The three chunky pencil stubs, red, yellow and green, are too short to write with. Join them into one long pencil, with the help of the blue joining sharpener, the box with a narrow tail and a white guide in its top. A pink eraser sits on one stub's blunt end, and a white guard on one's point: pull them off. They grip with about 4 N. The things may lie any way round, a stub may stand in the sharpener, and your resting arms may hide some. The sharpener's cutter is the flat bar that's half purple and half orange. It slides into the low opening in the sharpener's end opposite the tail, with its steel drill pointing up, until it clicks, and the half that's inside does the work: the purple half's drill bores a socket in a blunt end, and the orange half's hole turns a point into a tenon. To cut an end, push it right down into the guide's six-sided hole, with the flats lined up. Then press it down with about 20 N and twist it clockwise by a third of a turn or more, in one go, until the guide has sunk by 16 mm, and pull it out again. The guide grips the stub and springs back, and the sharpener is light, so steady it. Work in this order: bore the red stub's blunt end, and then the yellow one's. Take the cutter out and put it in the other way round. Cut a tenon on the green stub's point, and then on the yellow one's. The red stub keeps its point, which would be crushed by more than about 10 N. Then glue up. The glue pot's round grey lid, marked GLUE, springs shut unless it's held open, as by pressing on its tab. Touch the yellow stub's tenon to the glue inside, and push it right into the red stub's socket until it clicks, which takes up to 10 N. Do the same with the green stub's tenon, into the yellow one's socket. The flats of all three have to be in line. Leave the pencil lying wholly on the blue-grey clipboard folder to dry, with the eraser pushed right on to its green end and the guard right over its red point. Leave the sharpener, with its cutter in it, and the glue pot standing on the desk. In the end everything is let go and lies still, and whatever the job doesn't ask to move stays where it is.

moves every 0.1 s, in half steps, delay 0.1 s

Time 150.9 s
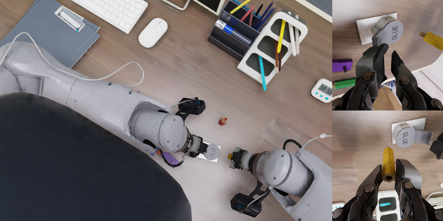C580 R543712253479597513409476533019e579596192 L520721260548587488584451477004e417658299

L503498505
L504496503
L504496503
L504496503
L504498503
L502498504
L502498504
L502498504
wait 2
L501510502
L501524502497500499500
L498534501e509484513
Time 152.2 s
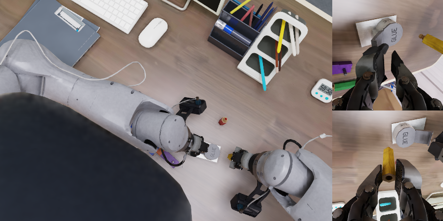C580 R543712253479597513409476533019e579596192 L521722261548587488584450477004e418657299

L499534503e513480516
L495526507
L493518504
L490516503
